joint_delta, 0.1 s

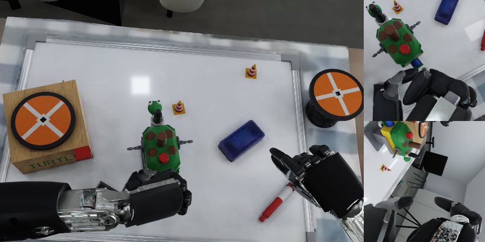R joints -43 -57 24 -114 43 -5 -11, 362 -111 260, 56 79 -26, -7 36 93, 31, tips 16 18 147, -2 71 141, -6 41 89, -15 37 86, -37 37 81. L joints -69 59 -55 -123 -76 -9 -22, 314 51 182, 41 -20 -89, -38 -92 3, 16, tips 40 25 134, 54 67 122, 45 47 85, 53 47 79, 68 35 63. Camera 133 65 881, 39 -3 -92, 12 -99 8

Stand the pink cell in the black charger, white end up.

R500500500500500500500505t500500500i500499500 L587592498452375596591484
